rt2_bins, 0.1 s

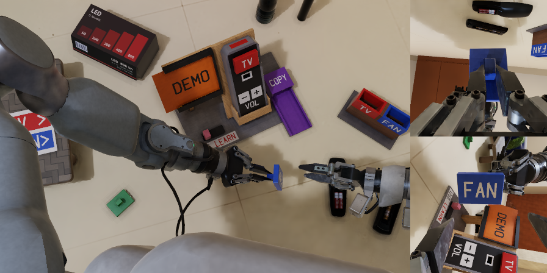R 310 -143 217, 0 94 -34, 0 34 94, 80. L 287 -71 186, 2 -89 -45, 99 9 -13, 12. Camera 101 41 1190, 24 5 -97, 20 -98 0

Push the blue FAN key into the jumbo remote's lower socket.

0 129 129 129 129 128 127 54 131 130 130 125 121 122 255
